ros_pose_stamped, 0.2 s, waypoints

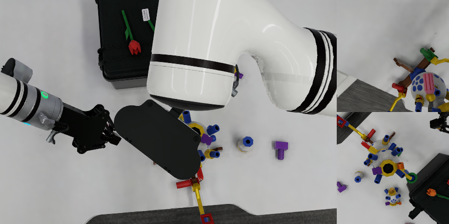R 374 -32 409, 31 -12 -94, 63 77 11, 25. L 326 121 215, -17 -63 -76, 75 -58 32, 4. Camera 160 27 977, 27 -1 -96, -5 -100 0
right_pose: {position: {x: 0.3739, y: -0.0321, z: 0.4094}, orientation: {x: 0.338, y: 0.926, z: -0.001, w: 0.170}}
right_gripper: {position: 0.0254}
left_pose: {position: {x: 0.3259, y: 0.1211, z: 0.2148}, orientation: {x: 0.863, y: 0.366, z: -0.215, w: 0.275}}
left_gripper: {position: 0.0039}

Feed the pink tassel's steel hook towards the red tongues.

right_pose: {position: {x: 0.3740, y: -0.0329, z: 0.4084}, orientation: {x: 0.337, y: 0.926, z: -0.004, w: 0.170}}
right_gripper: {position: 0.0261}
left_pose: {position: {x: 0.3270, y: 0.1045, z: 0.2305}, orientation: {x: 0.889, y: 0.262, z: -0.194, w: 0.323}}
left_gripper: {position: 0.0000}
